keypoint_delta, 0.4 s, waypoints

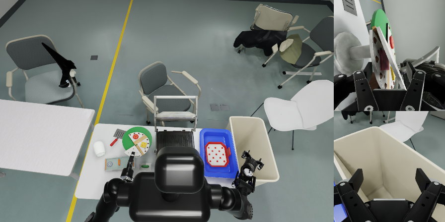R 668 1273 464, 59 44 68, 75 1 -66, 87. L -209 1259 451, 14 18 97, 21 -97 15, 62. Camera 1423, 2 84 55, 100 -2 0

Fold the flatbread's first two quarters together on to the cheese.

R500500500497500503503500498 L502499505491540495508460507
